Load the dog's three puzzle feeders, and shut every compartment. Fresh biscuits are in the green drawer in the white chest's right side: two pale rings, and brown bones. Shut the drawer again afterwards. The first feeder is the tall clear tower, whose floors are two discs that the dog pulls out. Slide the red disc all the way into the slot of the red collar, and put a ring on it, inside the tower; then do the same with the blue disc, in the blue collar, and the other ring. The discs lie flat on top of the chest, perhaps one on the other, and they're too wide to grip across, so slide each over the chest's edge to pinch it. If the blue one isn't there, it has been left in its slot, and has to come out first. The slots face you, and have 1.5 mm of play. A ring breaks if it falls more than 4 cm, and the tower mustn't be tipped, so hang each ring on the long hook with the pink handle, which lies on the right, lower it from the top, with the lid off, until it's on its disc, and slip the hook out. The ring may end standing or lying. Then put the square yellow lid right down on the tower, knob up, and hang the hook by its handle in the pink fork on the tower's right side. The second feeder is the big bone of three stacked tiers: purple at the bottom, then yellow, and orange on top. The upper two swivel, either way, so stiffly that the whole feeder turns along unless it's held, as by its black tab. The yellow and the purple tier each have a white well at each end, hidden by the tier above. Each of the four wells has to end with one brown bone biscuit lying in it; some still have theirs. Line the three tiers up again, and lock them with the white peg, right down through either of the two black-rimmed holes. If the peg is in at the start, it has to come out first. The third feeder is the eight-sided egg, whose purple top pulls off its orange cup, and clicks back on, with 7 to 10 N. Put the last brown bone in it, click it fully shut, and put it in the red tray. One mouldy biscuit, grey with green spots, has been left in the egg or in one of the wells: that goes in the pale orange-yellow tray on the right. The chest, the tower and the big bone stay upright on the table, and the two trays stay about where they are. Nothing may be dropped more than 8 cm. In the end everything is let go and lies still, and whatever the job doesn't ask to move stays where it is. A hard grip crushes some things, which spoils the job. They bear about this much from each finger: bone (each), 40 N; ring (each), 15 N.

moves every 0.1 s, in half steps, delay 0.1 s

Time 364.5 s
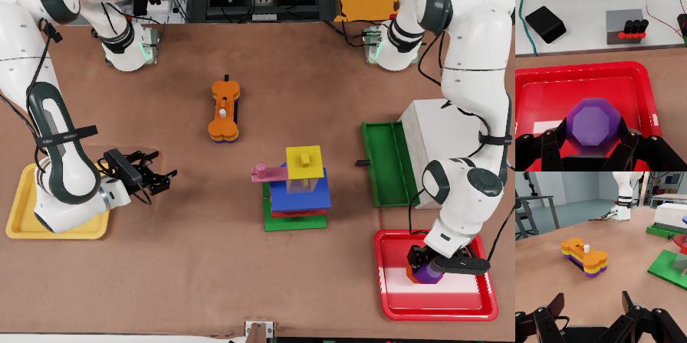C569 R431726346563547562571498430087e371633403 L619742265497588453400500507071e618635401

L494500496
L496502498
L498504500
L498504500
hold
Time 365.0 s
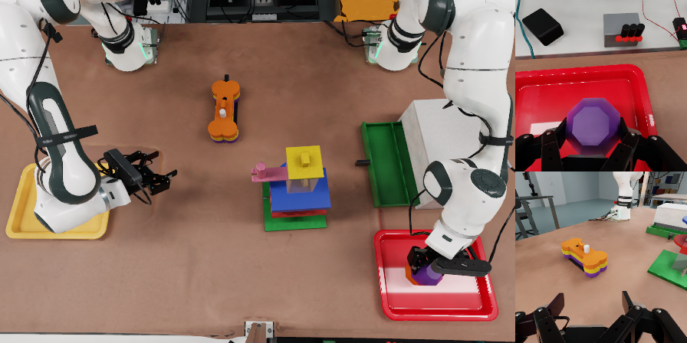C569 R431726346563547562571498430087e371633403 L618742265496588453400499508071e619636401

hold
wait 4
L502502502
L502508502
L502512504
L504516504
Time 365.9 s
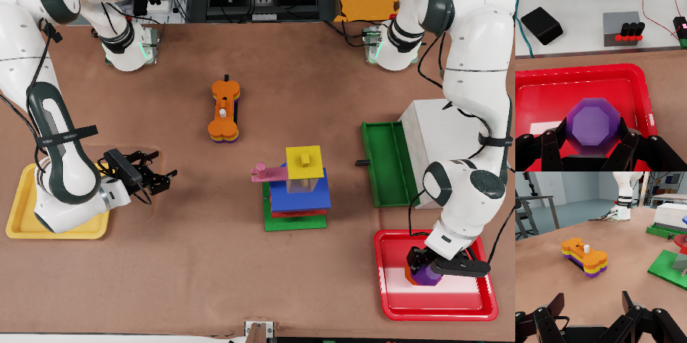C569 R431726346563547562571498430087e371633403 L618743265496589454400499508071e619636400

L502512502
L502506502
hold
hold
L502498498498500498517
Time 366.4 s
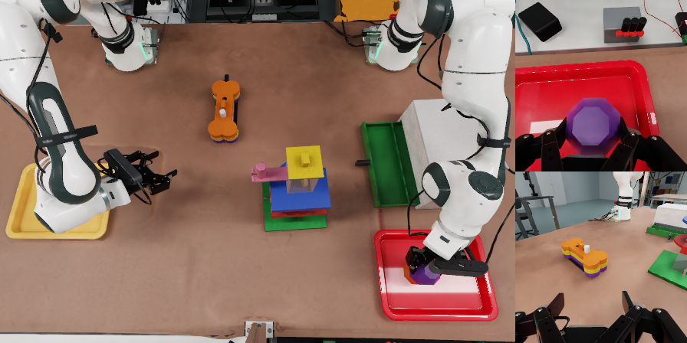C569 R431726346563547562571498430087e371633403 L618744265496589454400499508071e619637400

L502498498498500498517
L502498498498500498517
L502500500498500498512
L502506504
L502508508
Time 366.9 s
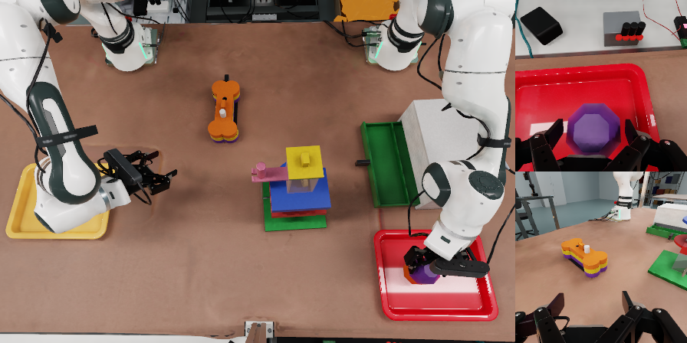C569 R431726346563547562571498430087e371633403 L618743264496588453400499508087e619637400

L502508508
L502508508
L502508508
L502506506
L502504504
L500486506
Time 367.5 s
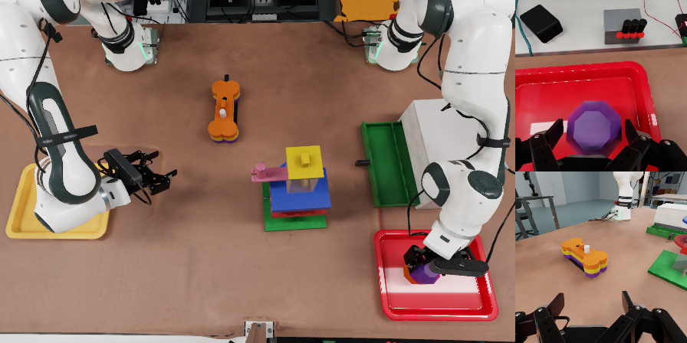C569 R431726346563547562571498430087e371633403 L618744265496588453400500508087e618636400

L502472510
L502440520
L502412534
L499374556504504500500
L495348576506506498500
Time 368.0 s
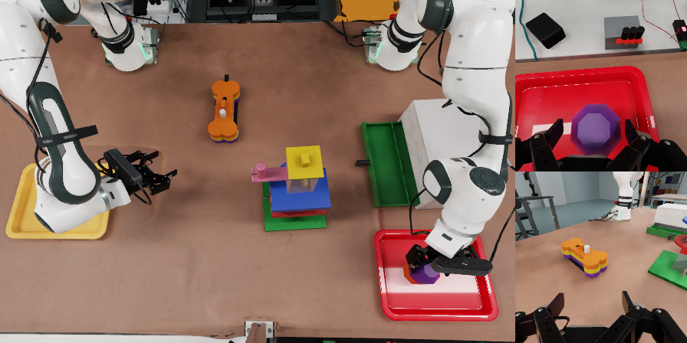C569 R431726346563547562571498430087e371633403 L618736265497587451400501508087e618631404

L471344610514524490500
L450350635520538482500
L432376655526552476500
L424398661528560474500
L426436665526564474500
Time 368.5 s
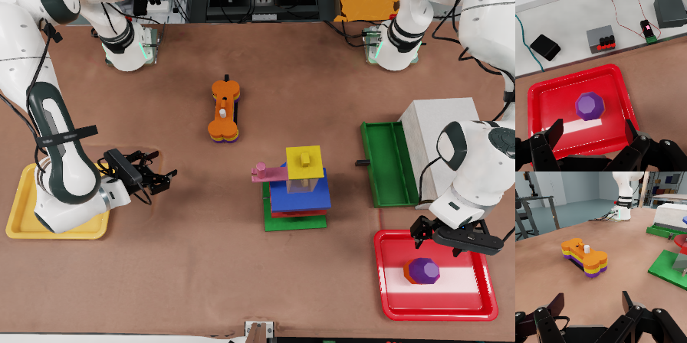C569 R431726346563547562571498430087e371633403 L607709285497592461407512536087e618613421

L434464663526564474500
L440502665526566476500
L442526667526568476500
L444546669524568480500
L446556671524570480500
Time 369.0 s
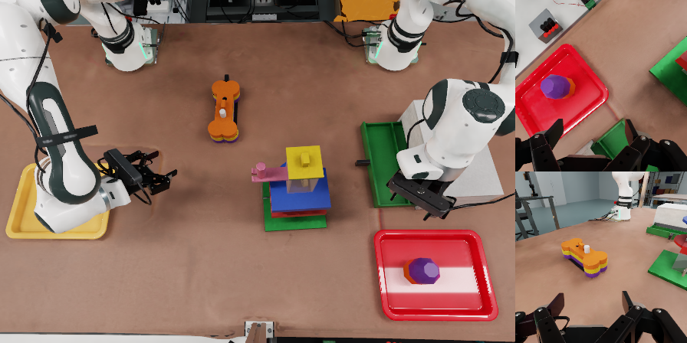C569 R431726346563547562571498430087e371633403 L595712309497597476430516570087e620604434

L448558673522570484500
L450556671522570484500
L450552669522570488500
L450550667522570490500
L456558651520564492460
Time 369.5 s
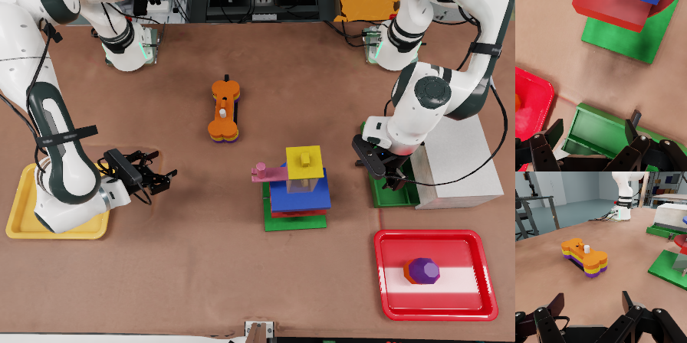C569 R431726346563547562571498430087e371633403 L583728338498600492469507595087e619601440

L458564635518558494460
L469572592512542498460
L475576554506526500460
L482580522502514502460
L484584502502506502460
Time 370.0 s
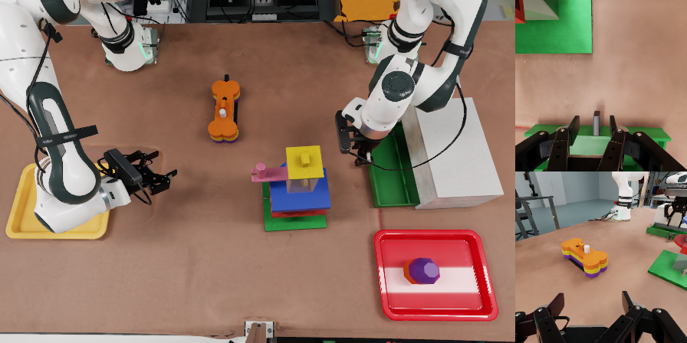C569 R431726346563547562571498430087e371633403 L578744357501600500496500600026e617601440

L486562494502502502473
L486536492502500502489
L484510490
L484494488
L484488486
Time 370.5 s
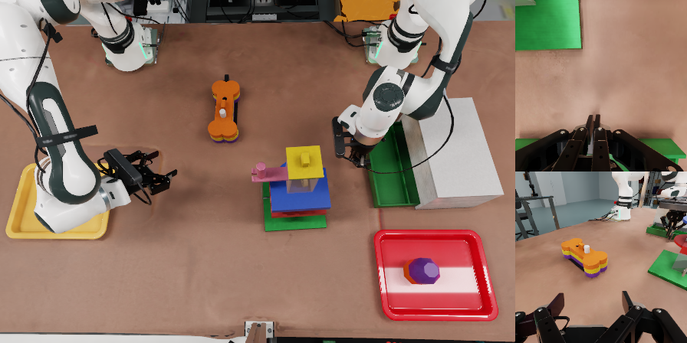C569 R431726346563547562571498430087e371633403 L578751357501600500497500600007e614604436

L484488488
L488490490
L494494496
hold
L504502502
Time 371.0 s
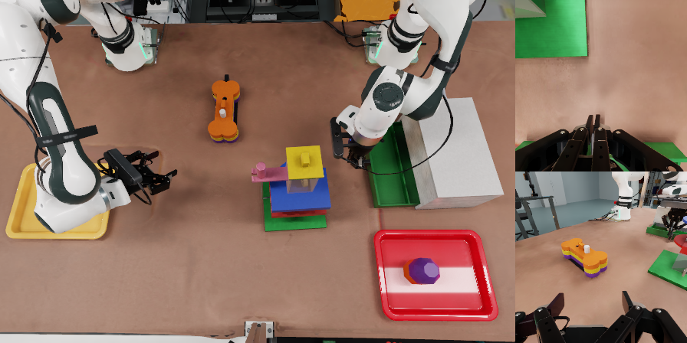C569 R431726346563547562571498430087e371633403 L575749356500600500497500600007e614604436

L504502502
L504502500
hold
hold
hold
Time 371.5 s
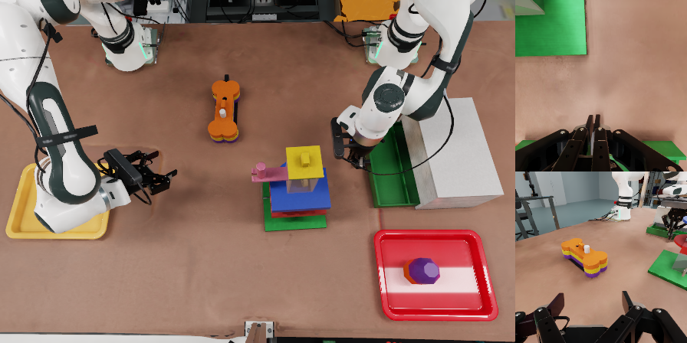C569 R431726346563547562571498430087e371633403 L576749356500600501496499600007e614604435

hold
L500518500
L500534500
L516542500
L530544498
L550532495
L566518497
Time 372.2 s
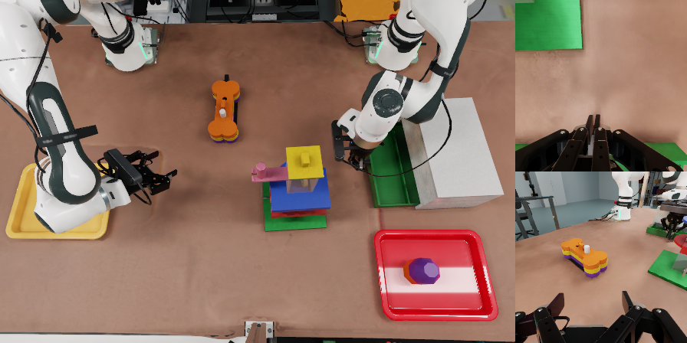C569 R431726346563547562571498430087e371633403 L579755357501600503497497600007e614606433

L576506503
L584500509
L590496513
L592490515
L590486517494500500500
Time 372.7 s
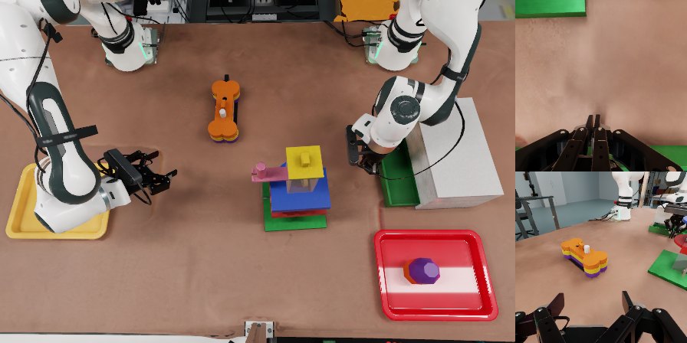C569 R431726346563547562571498430087e371633403 L592758355500600503497497600007e616606431

L588482519494500502500
L580480521494500502500
L572480521494500502500
L552480519494498500500
L544480519494498500500
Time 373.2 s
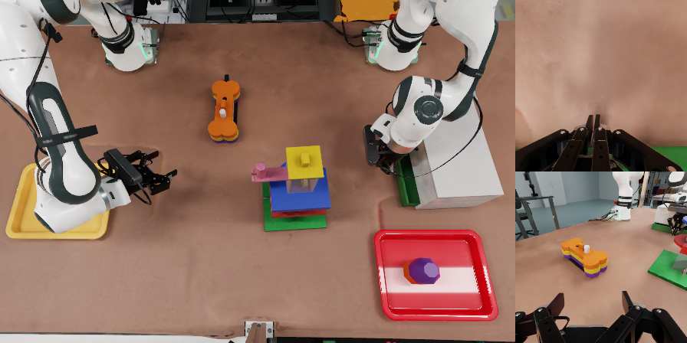C569 R431726346563547562571498430087e371633403 L604758356500600503497497600007e620605431

L538480518
L534480518
L536480518
L536480518
L534482518
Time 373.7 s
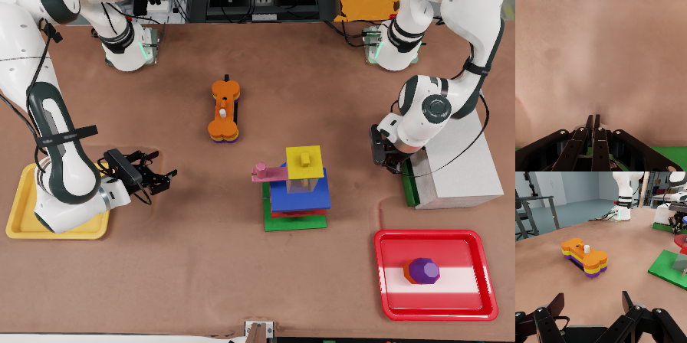C569 R431726346563547562571498430087e371633403 L608758356500600503496497600007e622605432

L534482518
L534482518
L532482518
L526482518
L520482516
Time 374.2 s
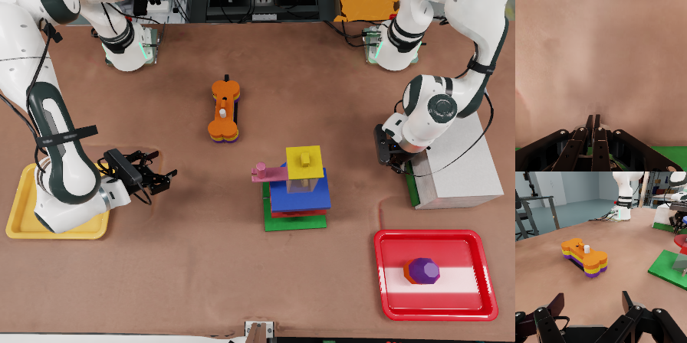C569 R431726346563547562571498430087e371633403 L611758356500600503496497600007e623604432

L516482516
L514482516
L514482516
L514484516
L514490514
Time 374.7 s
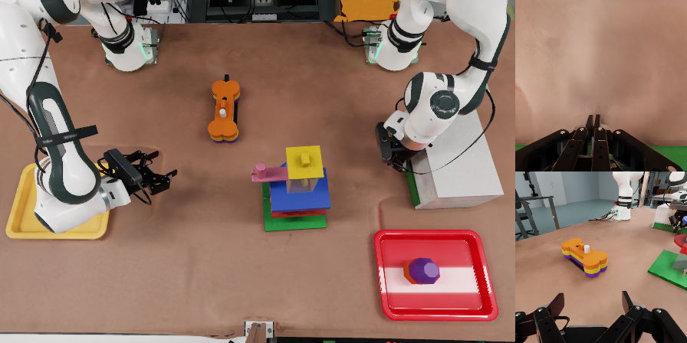C569 R431726346563547562571498430087e371633403 L611756357500600500496500600007e623603434

L514494512
L514496510
L514496510
L514496510
L498494508
L482492508
L456474517
L430456525
L423418555
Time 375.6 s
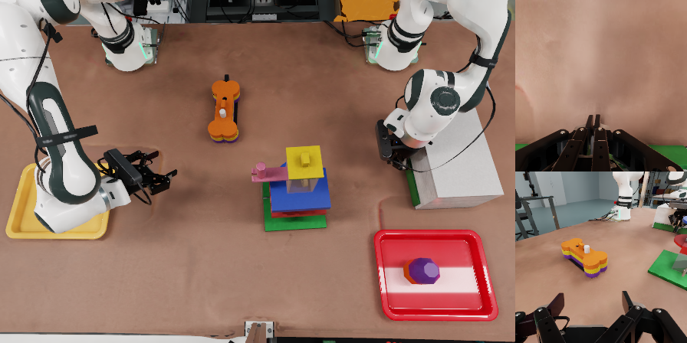C569 R431726346563547562571498430087e371633403 L609754357499600500497500600007e624601439

L427384581
L443356605
L459338620
L475342622
L485354620
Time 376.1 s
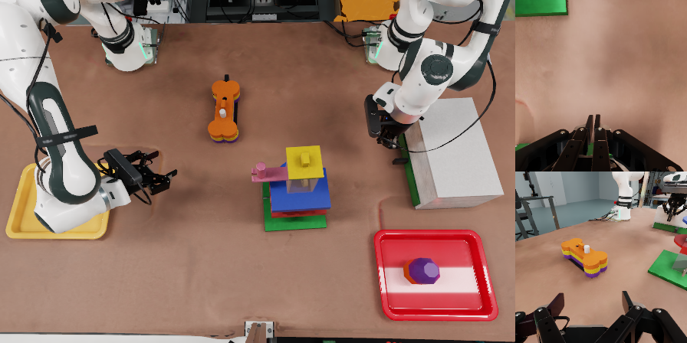C569 R431726346563547562571498430087e371633403 L597732372498600502497497600007e630596460

L493382602494498496540
L497406584494498496540
L499442552496498494540
L498470528496498494540
L498488510498496494540
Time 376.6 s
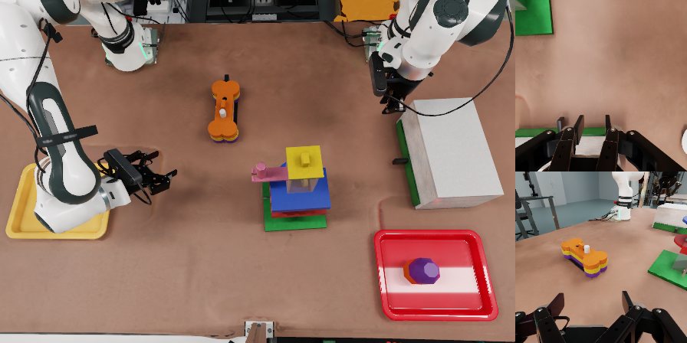C569 R431726346563547562571498430087e371633403 L597715387497600501498499600053e641596486

L496496500498496492540
L496496498498496492528
L494494496498496492515
L494494496498498494500
L496494494
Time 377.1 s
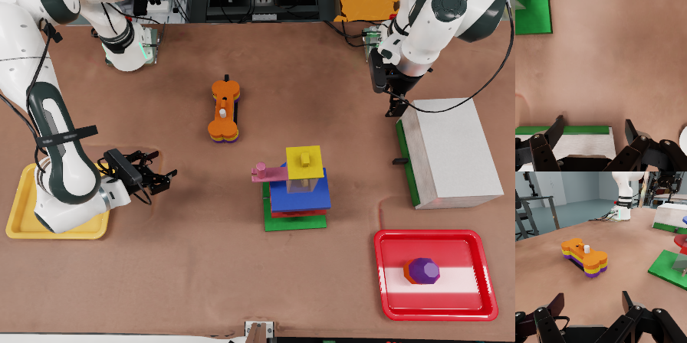C569 R431726346563547562571498430087e371633403 L596716388499600500497500600087e642596488

L498496494
L500496494
L500496494
L500498496
hold
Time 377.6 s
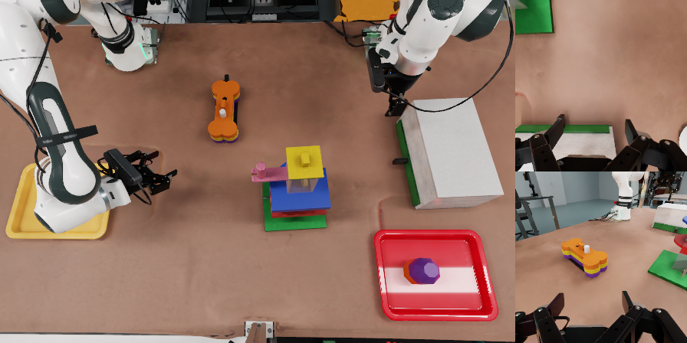C569 R431726346563547562571498430087e371633403 L596715388500600500497500600087e642596488

hold
L502504498
L502504498
L502504498
L502504498
L502504498
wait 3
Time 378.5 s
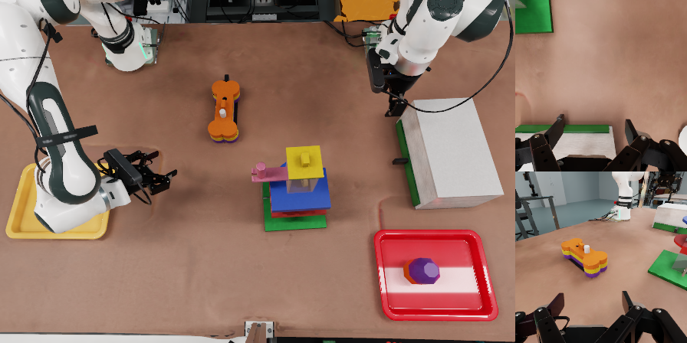C569 R431726346563547562571498430087e371633403 L596715388500600500497500600087e642596487

hold
hold
hold
hold
hold
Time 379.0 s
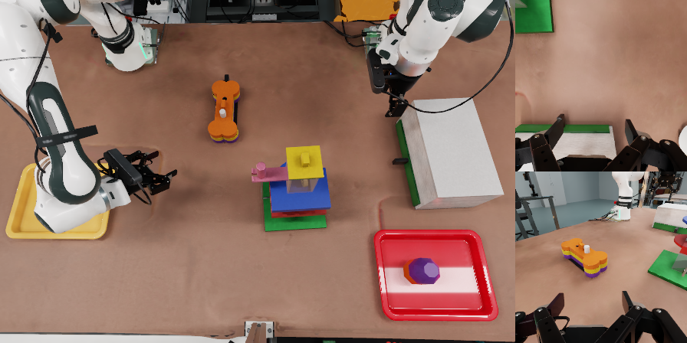C569 R431726346563547562571498430087e371633403 L596715387500600500496500600087e642596487

hold
hold
hold
hold
hold
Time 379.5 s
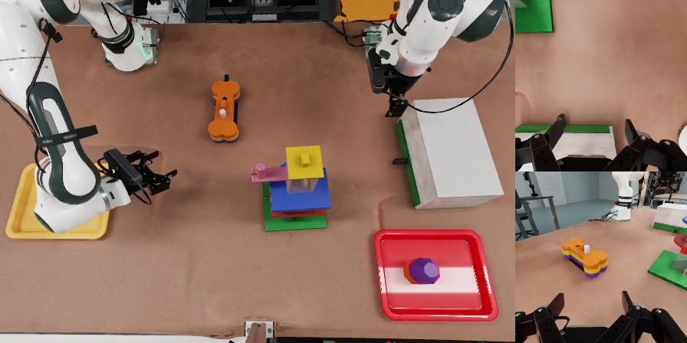C569 R431726346563547562571498430087e371633403 L596715387500600500496500600087e642596487

hold
hold
hold
hold
hold
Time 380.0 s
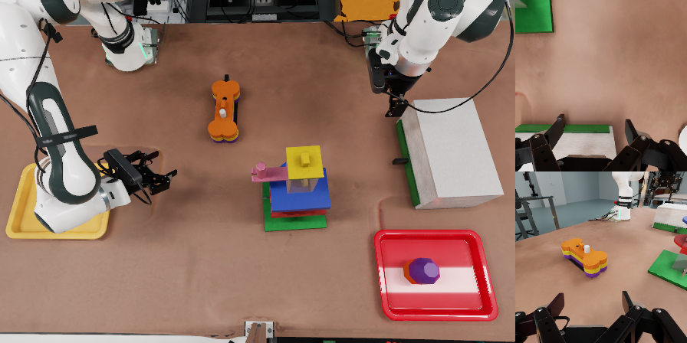C569 R431726346563547562571498430087e371633403 L596715387500600500496500600087e642596487

done
